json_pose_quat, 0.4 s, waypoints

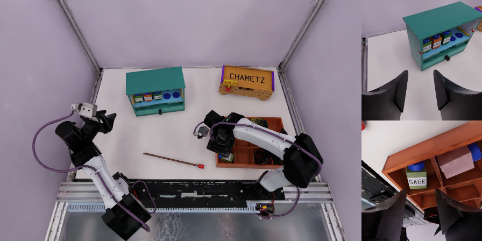R 169 -154 87, 3 3 -100, 92 -40 2, 52. L 267 350 258, 94 -33 -9, -33 -95 0, 45. Camera -159 29 954, 49 3 -87, 1 -100 -2
{"right": {"position": [0.169, -0.154, 0.087], "rotation": [0.001, -0.835, -0.549, -0.022], "gripper": 0.052}, "left": {"position": [0.267, 0.350, 0.258], "rotation": [0.113, 0.729, -0.121, 0.664], "gripper": 0.045}}

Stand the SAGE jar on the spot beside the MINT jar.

{"right": {"position": [0.157, -0.168, 0.092], "rotation": [-0.001, -0.831, -0.556, 0.000], "gripper": 0.053}, "left": {"position": [0.267, 0.348, 0.257], "rotation": [0.110, 0.730, -0.119, 0.664]}}
